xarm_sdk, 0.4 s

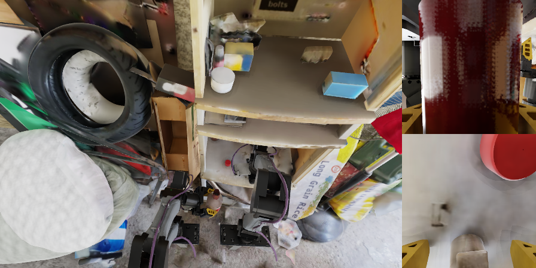R 282 -209 513, 17 -6 -98, 98 9 17, 65. L 106 -17 595, -2 -92 -40, 100 -3 0, 59. Camera -120 21 1482, 54 3 -84, 3 -100 -1
right.set_servo_cartesian([281.6, -208.5, 513.1, 170.4, 4.3, 94.6])
right.set_gripper_position(594)
left.set_servo_cartesian([105.7, -17.4, 594.8, -179.9, 66.7, 88.7])
left.set_gripper_position(535)

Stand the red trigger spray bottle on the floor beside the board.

right.set_servo_cartesian([273.8, -204.7, 549.4, 165.1, 3.5, 91.7])
right.set_gripper_position(607)
left.set_servo_cartesian([105.7, -17.4, 594.7, -179.9, 66.6, 88.7])
left.set_gripper_position(170)
